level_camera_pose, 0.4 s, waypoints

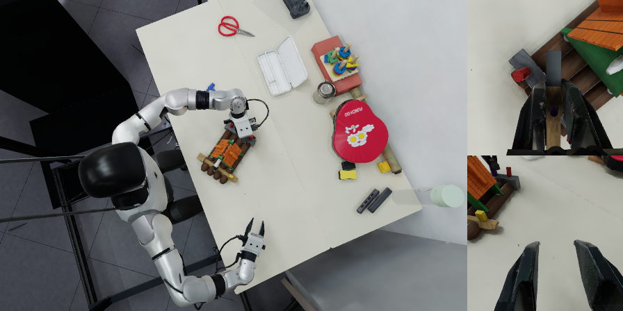R 83 920 -62, 28 37 89, 95 0 -30, 30. L 33 953 262, 13 87 -47, -96 0 -28, 13. Camera 1040, 0 98 19, 100 0 0
R521730235528537589595500470030 L508738315513587453404500472013

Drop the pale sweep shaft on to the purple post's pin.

R521730235528537589595500470031 L508738315513587453404500472026
